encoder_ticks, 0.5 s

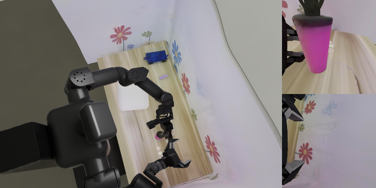R joints 7 -19 -18 -157 -58 73 -27, 419 -220 341, 93 16 -32, 15 -99 -3, 107. L joints -64 10 -103 -50 -27 -39 -6, 399 -132 35, -6 -79 -61, -18 61 -77, 33. Camera 190 -172 1430, 9 27 -96, 95 -32 0
2122,1831,1843,260,1389,2874,1743,107,1324,2165,874,1478,1737,1610,1979,33

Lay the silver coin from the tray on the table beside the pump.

2122,1831,1843,260,1389,2874,1743,107,1314,2177,880,1459,1745,1610,1966,31
